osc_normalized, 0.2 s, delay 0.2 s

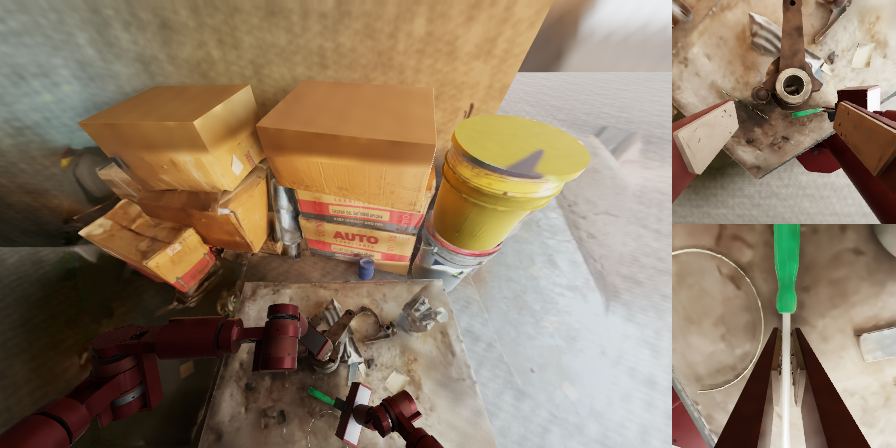R 271 -21 32, 13 29 -95, 91 -41 0, 5. L 414 72 308, 10 -9 -99, -61 -79 1, 74. Base. Camera 228 -1 1014, 66 0 -75, -1 -100 0

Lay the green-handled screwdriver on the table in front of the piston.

[-0.001, 0.014, -0.028, 0.009, -0.001, -0.002, 1.00, 0.000, 0.000, 0.000, 0.000, 0.000, 0.000, -1.00, 0.000, 0.000, 0.000]
